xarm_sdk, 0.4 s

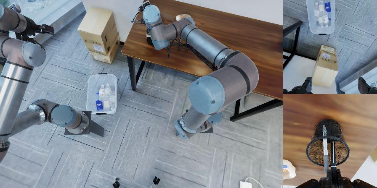R 562 -95 139, 61 -9 -79, 15 99 0, 11. L 378 472 267, 49 0 -87, -1 100 -1, 87. Camera -201 -16 909, 35 0 -94, -1 -100 0
right.set_servo_cartesian([561.6, -95.0, 138.6, 179.9, 38.3, 171.2])
right.set_gripper_position(111)
left.set_servo_cartesian([378.4, 471.8, 266.9, -179.6, 29.2, -179.0])
left.set_gripper_position(848)

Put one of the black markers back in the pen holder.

right.set_servo_cartesian([559.6, -94.3, 126.4, 180.4, 37.9, 171.6])
right.set_gripper_position(268)
left.set_gripper_position(849)
